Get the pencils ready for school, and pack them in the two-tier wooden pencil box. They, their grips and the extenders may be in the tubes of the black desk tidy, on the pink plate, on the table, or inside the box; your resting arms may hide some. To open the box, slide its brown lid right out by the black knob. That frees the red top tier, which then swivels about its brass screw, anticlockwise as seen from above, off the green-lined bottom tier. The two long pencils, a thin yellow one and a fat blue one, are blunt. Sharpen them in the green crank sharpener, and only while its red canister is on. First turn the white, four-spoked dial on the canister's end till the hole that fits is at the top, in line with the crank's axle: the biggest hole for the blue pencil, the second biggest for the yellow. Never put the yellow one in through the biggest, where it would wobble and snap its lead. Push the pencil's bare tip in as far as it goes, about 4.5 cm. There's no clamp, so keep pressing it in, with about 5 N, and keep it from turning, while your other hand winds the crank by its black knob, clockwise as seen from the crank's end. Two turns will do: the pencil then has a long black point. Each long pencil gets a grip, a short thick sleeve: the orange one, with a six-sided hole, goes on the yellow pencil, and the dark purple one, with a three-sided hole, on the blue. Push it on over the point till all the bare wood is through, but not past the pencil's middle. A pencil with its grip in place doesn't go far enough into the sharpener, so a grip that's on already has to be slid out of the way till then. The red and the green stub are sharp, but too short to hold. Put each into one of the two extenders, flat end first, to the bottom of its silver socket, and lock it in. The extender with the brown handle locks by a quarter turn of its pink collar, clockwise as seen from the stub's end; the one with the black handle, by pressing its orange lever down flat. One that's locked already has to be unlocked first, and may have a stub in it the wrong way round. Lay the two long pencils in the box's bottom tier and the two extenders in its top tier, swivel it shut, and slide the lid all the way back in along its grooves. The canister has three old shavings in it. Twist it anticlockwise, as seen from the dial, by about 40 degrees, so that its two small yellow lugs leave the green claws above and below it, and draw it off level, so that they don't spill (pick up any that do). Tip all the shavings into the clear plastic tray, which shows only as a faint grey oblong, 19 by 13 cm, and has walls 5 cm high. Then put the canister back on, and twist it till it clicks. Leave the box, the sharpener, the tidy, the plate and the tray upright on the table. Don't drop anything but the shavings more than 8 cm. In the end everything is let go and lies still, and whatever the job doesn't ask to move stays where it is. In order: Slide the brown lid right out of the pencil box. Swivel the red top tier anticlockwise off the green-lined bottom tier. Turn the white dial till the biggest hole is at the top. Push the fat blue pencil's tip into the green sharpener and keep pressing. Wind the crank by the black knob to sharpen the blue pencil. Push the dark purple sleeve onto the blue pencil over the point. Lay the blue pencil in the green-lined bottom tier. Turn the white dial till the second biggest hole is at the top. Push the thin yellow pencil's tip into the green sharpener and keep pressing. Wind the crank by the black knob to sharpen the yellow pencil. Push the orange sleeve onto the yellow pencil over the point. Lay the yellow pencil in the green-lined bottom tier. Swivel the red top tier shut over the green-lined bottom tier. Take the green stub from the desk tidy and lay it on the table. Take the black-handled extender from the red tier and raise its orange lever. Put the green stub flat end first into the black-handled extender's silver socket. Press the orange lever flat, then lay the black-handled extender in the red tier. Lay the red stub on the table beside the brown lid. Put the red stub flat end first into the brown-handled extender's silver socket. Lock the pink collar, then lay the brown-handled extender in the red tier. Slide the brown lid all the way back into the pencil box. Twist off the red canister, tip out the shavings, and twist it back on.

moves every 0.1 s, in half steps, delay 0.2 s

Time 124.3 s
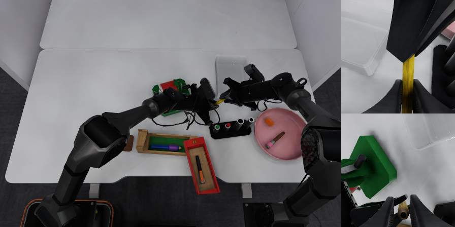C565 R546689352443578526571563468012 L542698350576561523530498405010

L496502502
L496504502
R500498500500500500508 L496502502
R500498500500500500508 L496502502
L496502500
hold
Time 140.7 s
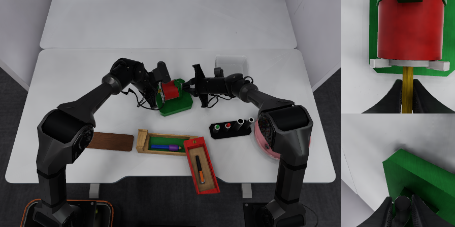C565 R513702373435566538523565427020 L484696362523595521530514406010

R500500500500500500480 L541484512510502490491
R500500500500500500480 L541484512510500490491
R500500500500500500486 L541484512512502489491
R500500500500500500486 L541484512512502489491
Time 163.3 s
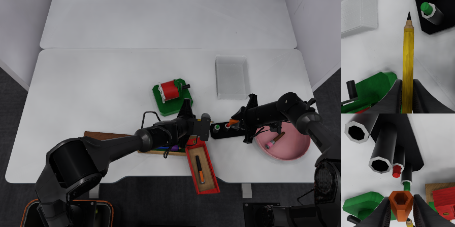C565 R552691329455588516480508402023 L520695334539577551491558419010

R480504499504496500500 L518498493
R478504499504496500500 L518498493
R478504501504496500500 L516498493
R480502501504496502500 L514500491
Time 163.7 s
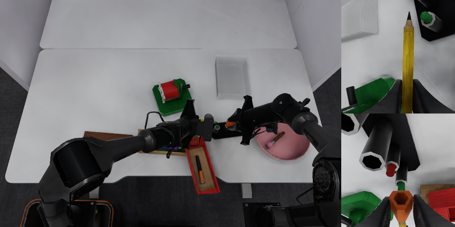C565 R550692328455588515484508402023 L523695334540576551490559420010

R486500501 L510500494
R490496502 L506500494
R492494502 L504500494
R492494502 L504500494
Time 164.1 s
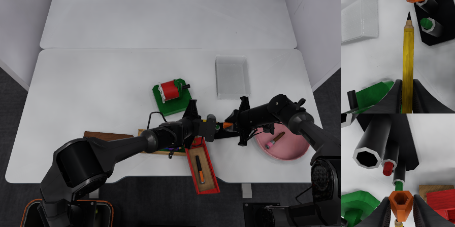C565 R548693328455588514486509401023 L524695334540576551490559420010

R492494504 L504500494
R492494502 L504500494
R494494502 L502500496
R498496502
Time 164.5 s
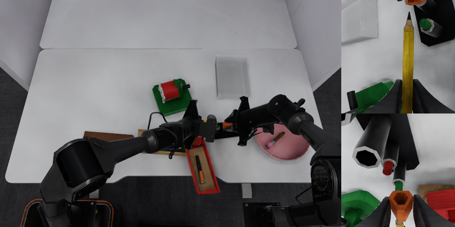C565 R547693328455588514486509401023 L524695333540576551490559420010

R500496502
R500496502
R500496500
hold
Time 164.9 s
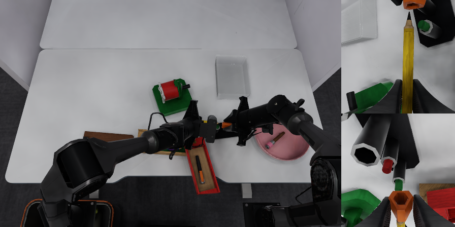C565 R547693328454588515486509401023 L524695333540576551490559420010

hold
hold
hold
R500500500
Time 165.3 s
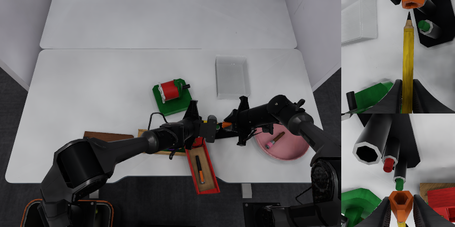C565 R547693328454588515486510402023 L524695333540576551490559420010

R498500502
R498500504498498500500
R496500504
R494500506
R490502506
R486502507
R486504509
R484502511
R484502511
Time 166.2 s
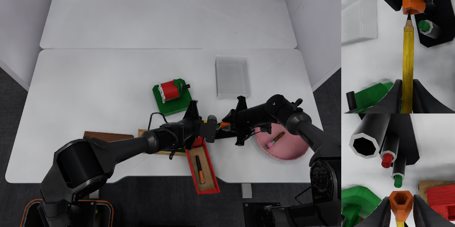C565 R545693328454588514487509401023 L524695333540576551490559420010

R484502509
R484502509
R484502509
R484502509
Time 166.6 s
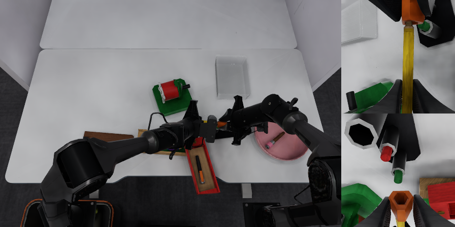C565 R542693329454588515487510401023 L524695333540576551490559420010

R488502507
R488502505
R492502504
R494500504
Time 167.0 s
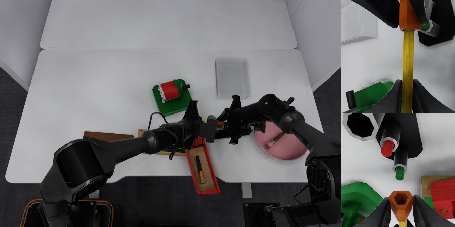C565 R541693329455588516486510402023 L524695333539576551490559420010

R496500504
R498502504
R498502504
R498502504
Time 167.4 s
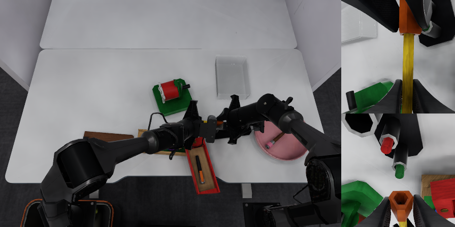C565 R540693329454588515486510401023 L524695333539576551490559420010

hold
hold
hold
hold
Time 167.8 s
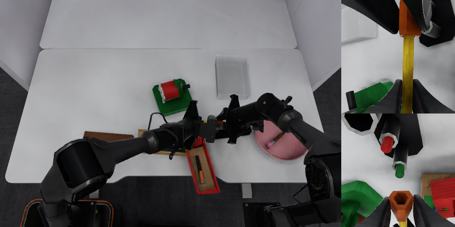C565 R540693330454588515486509401023 L524695333539576551490559420010

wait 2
R500500502 L502498500
R498500502 L500498500502502500491
R494498500 L500496500502502498491
R490498500 L500494500
R486496501500500502500 L500492502502502496491
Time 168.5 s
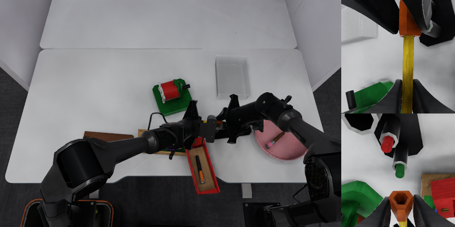C565 R539693330454588514487509401023 L524695333540576551490559420010

R482498503 L498492502
R480498503 L496492504
R476496503 L498490502
R480496503 L504490502
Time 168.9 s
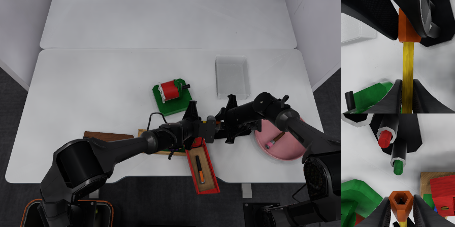C565 R537693330454588514487508401023 L523696333540576551490559420010

R478494503 L506490500
R476494501 L510490498
R476494501 L510490498
R476496501 L510492496
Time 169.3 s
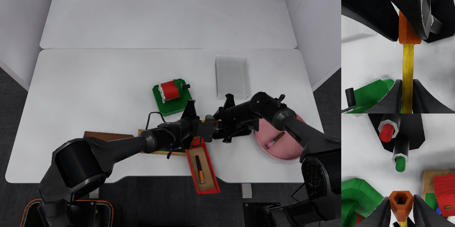C565 R536693331455588514487509401023 L522696334539576551491559420010

R474496499 L510494496
R474496497 L512496495500502500491
R476496497 L514496495
R478496497500500502500 L514496495
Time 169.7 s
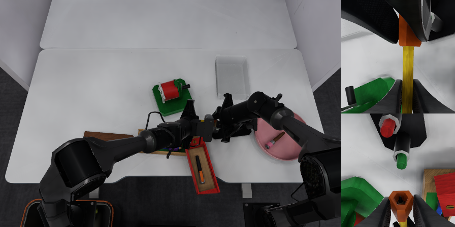C565 R535694331456588514487510401023 L522696334538576552491559420010

R480494499 L516496495
R480494497 L518496495
R480494495 L518496495
R482494497 L518496493
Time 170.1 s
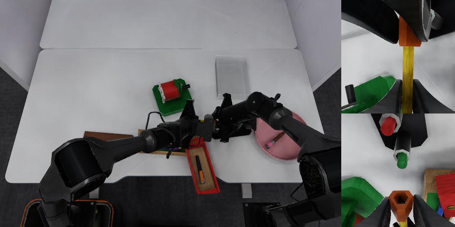C565 R534694331456589515487510401023 L521696334537577552491559420010

R484494497 L520496493
R484494497 L520496493
R484494497 L520496493
R484494497 L518496493
R484494497 L520496493
R484494497 L520496493
R486494497 L520496493
R486494497 L520496493
R486494497 L520496493
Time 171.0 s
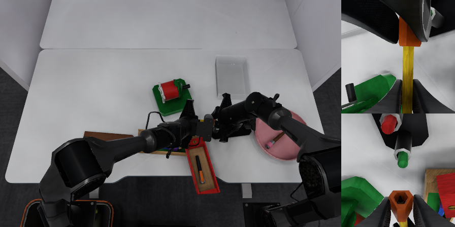C565 R534694331457589515487510401023 L521696334537577552490559420010

R486494497 L520496493
R492494496 L520496493
R500494496 L520496493
R510494496 L520496493
R518494493 L520496493
R520494493 L518496493
R522496497 L508498498
R522502499 L490502504
R520504501 L486504505
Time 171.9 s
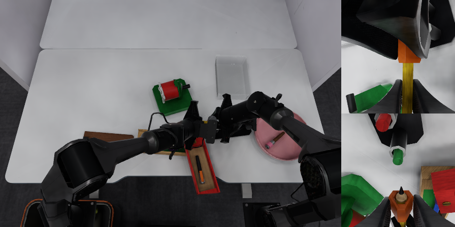C565 R534693330454588513488508401023 L525695333541576551489559420010

R520504501 L486504505500496506491
R520504501 L488504505
R520504501 L488504505
R520504501502502498514 L488504505
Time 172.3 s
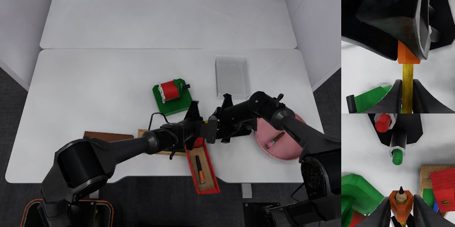C565 R534693330454588513488508401023 L525695333541575551490559420010

R518504501 L488504505
R514504501500502498496 L486504507
R504502496500500500490 L486504509
R502500498500498500495 L486506507
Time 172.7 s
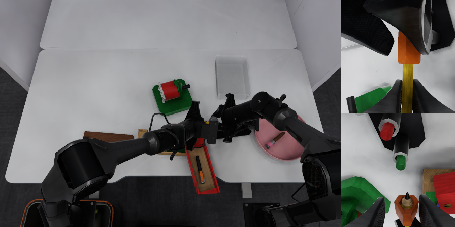C565 R537693330454588514486509401031 L526695332541575551489560421010

L488506505
L492504504
L492504504
L494504502
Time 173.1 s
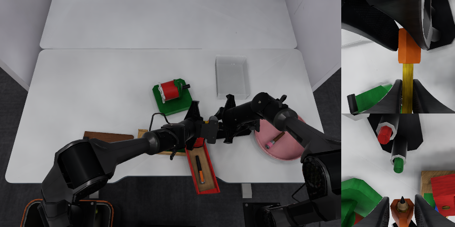C565 R537693330454588514487509401026 L525695333540576551489560420010

R502498500 L496504500
R516498497
R528498497
R540500496
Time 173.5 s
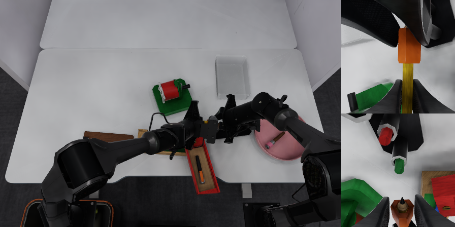C565 R538693330454588514487509401026 L525695333540576552489560420010

R544500494
R531502488
R517504485
R505504486496498500495
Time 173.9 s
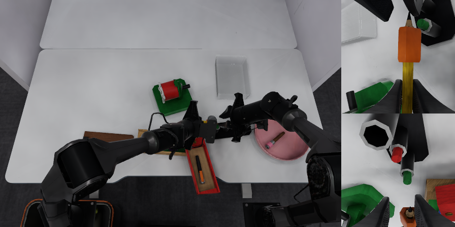C565 R545693331455588517486511402026 L524695333539576551489559420010

R499504486496498500495
R497502488
R495504488
R495504488
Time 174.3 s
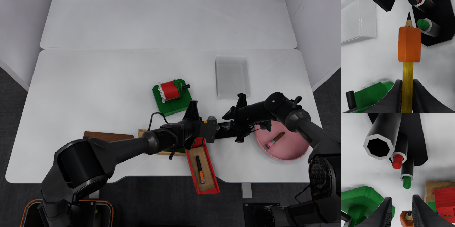C565 R546693331455588517486511402021 L524695333539576551490559420010

R495504488
R496502490496498502494
R498502492496498502494
R498500496498500500495
hold
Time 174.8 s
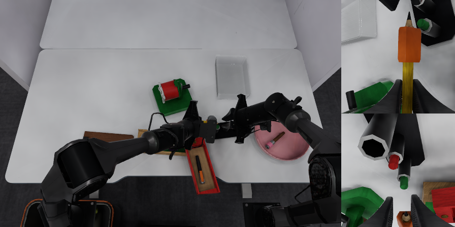C565 R546693330454588515487510401016 L524695333539576551490559420010

hold
hold
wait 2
R498500500
hold
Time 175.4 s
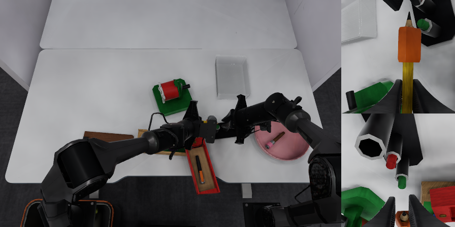C565 R546693329454588514486509401014 L524695333539576551490559420010

R490500502
R482500503
R476500505
R476500505
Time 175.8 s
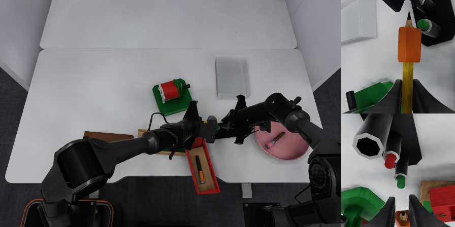C565 R544693329454588514486508401014 L524695333539576551490559420010

R476500507
R476500509
R477500511
R477500513
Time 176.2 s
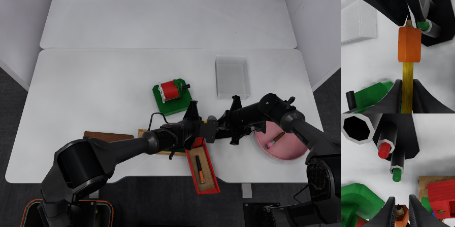C565 R540693328454588513487508401014 L524695333539576551490559420010

R479500513
R481500511
R490500508
R500500508
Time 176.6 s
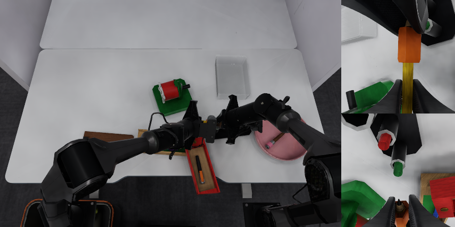C565 R538693329455588515486509401014 L524695333539576552490559420010

R508500508
R512500505
R516500503
R512500503
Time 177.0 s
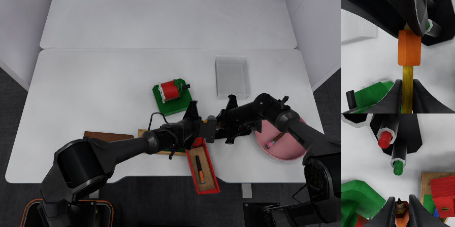C565 R539693330455588515486510401014 L524695333539576551490559420010

R506500502
hold
hold
hold
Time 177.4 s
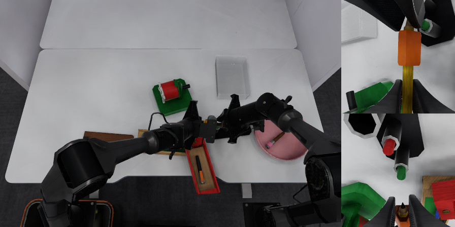C565 R540693330455588515486510401014 L524695333539576551490559420010

hold
hold
hold
hold
